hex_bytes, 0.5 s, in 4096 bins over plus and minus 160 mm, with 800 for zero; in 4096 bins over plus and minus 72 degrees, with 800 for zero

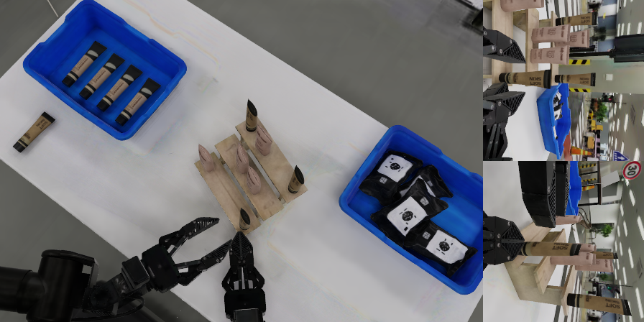R 2 970 130, -7 19 98, 100 0 7, 0. L -36 912 134, 83 17 52, 53 1 -85, 44. Camera 1027, 0 96 30, 100 0 0

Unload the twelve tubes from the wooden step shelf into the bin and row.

800800800800800800FFF7BC80397180080080092E
